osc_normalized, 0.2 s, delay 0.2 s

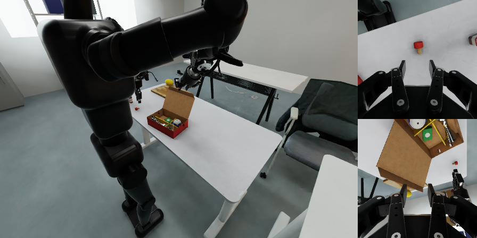R 381 -65 289, 24 65 -73, -89 44 10, 39. L 300 338 79, -7 -1 -100, 27 96 -3, 49. Camera -128 -590 602, 55 60 -58, 74 -67 1

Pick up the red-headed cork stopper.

[0.000, 0.000, 0.000, 0.000, 0.000, 0.000, 0.09, 0.004, 0.007, -0.035, 0.016, 0.010, 0.038, -0.14]
